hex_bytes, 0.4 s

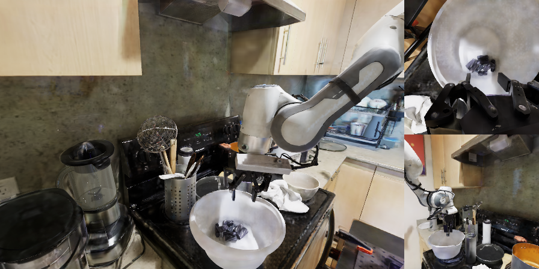R 139 380 544, -3 100 1, -100 -3 0, 55. Camera 548, 1 31 95, 100 -3 0

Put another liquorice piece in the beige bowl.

88C8BB8DF7FD7F18174ED
